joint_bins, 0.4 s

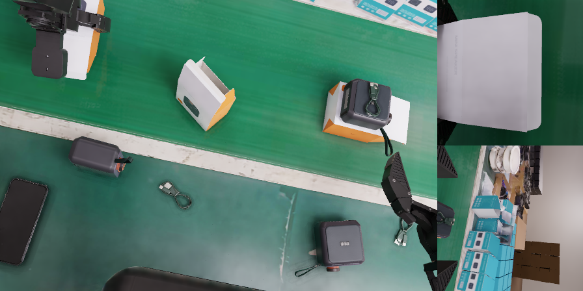R joints 32 -9 -55 -160 -37 53 33, 376 -354 255, 94 23 -26, 25 -97 3, 108. L joints 49 157 12 -94 -14 -16 -19, 536 288 59, 37 3 -93, -8 100 0, 98. Camera 159 35 845, 23 -10 -97, 19 -97 15

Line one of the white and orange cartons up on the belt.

128 128 128 128 128 128 128 255 128 127 136 109 179 169 88 222
